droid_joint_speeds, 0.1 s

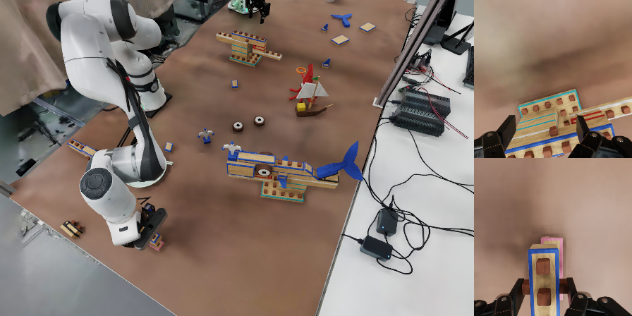R joints -52 40 1 -94 0 133 -54, 430 -1059 59, 0 2 -100, 3 -100 -2, 54. L joints -76 1 16 -131 -2 131 -133, 261 87 197, -2 0 -100, 97 -25 -2, 74. Camera 838 -1160 901, -28 50 -82, 88 48 -1

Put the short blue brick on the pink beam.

[0.00, 0.01, 0.01, 0.00, -0.01, 0.01, 0.01, 0.85, 0.00, 0.00, 0.00, 0.00, 0.00, 0.00, 0.00, 0.16]
